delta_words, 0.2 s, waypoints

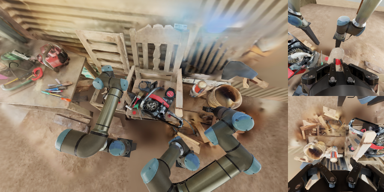R 413 785 229, 8 88 47, -98 0 18, 87. L -304 904 355, 4 89 -46, -99 -3 -16, 17. Camera 1206, -7 92 40, 100 8 0

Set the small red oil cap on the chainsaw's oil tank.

L right 1 down 4 near 2 tipaway 0 close 2
